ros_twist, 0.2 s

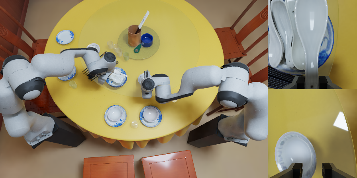R 289 -76 112, 39 -1 -92, -92 1 -39, 28. L 358 214 147, 10 22 -97, -91 42 0, 17. Camera -225 -5 1264, 39 2 -92, 1 -100 -1

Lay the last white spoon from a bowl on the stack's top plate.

right_twist: {linear: {x: 0.003, y: 0.004, z: -0.007}, angular: {x: 0.00, y: 0.00, z: 0.00}}
right_gripper: {position: 0.028}
left_twist: {linear: {x: 0.000, y: 0.000, z: 0.000}, angular: {x: 0.00, y: 0.00, z: 0.00}}
left_gripper: {position: 0.003}
